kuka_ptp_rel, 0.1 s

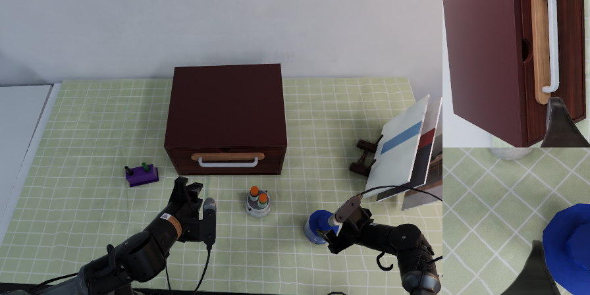R joints -13 63 -30 48 54 -86, 219 -214 133, 35 47 -81, 70 -70 -11, 59. L joints -63 61 -62 40 60 26, 229 110 303, 74 -26 -63, -64 5 -77, 31. Camera 3 -11 945, 47 10 -88, 7 -99 -8

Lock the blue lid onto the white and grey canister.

R: PTP_REL {A1 -1.22, A2 0.09, A3 0.15, A4 0.19, A5 0.81, A6 -2.06}
R: GRIP(60.0)
L: GRIP(32.1)
